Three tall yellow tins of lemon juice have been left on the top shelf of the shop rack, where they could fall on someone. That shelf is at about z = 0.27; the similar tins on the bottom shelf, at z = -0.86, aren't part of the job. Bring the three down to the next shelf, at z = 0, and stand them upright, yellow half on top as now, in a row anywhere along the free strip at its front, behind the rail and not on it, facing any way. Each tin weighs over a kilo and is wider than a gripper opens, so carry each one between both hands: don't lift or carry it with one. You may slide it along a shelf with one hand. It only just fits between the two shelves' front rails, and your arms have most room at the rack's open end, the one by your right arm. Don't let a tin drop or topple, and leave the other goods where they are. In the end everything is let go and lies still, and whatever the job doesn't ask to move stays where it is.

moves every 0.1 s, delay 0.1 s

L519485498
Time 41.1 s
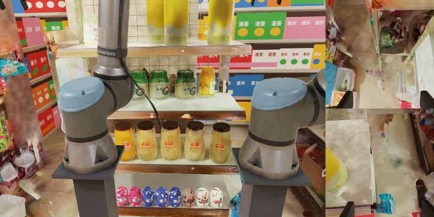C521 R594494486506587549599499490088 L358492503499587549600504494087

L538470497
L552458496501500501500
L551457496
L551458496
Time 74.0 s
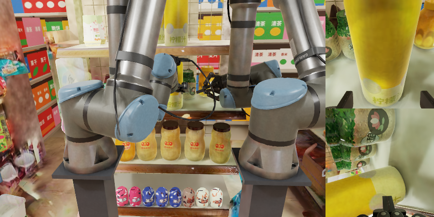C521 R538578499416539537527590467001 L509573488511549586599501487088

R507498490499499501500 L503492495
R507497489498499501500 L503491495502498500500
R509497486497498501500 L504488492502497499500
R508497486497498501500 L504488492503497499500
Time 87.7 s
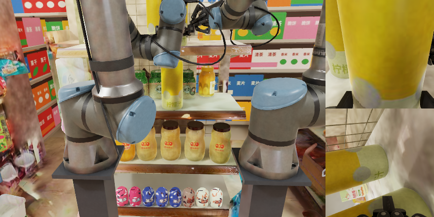C521 R525512518415542532533590471001 L515517505509526596600501490088

hold
hold
R499500499 L500500500500500499460
R498500498 L500500500500500499460
R498500498 L500500500500500499460
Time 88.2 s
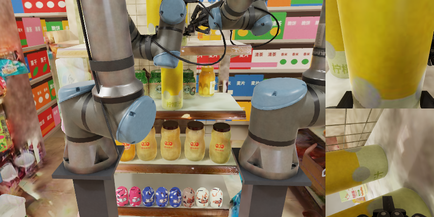C521 R525512518415542531533590471001 L515518505509526596600500490088

R498499498
R498499498
R497499497 L501500499
R497499496
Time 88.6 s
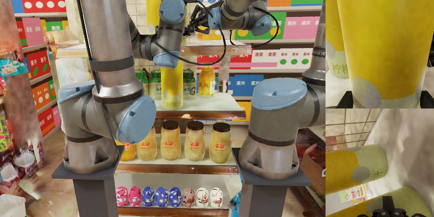C521 R524512518415542532533590471001 L515518505509526596600500490088

R497499497
R497499497
R497499497
R497499497
R497499497
R497499497
R497499497
R497499497
R498497498 L502499500
R498496498 L502497500
R498491498 L502493500
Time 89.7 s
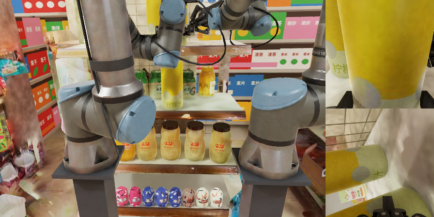C521 R524512518415542532533590470000 L514518505509526596600500491088

R498487498 L502489500
R498481498 L502483500
R498479498 L502480499
R498484497 L502484499
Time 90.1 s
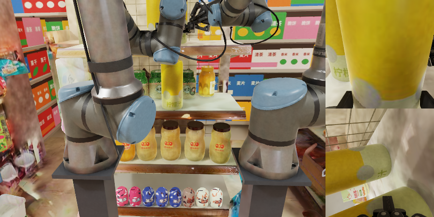C521 R524508518415542532533589470000 L514513505509527596600500491087

R498492498 L502492499
R499498498 L502498500
R499498498 L501498500
R498498498 L502498500
R498498498 L501498500
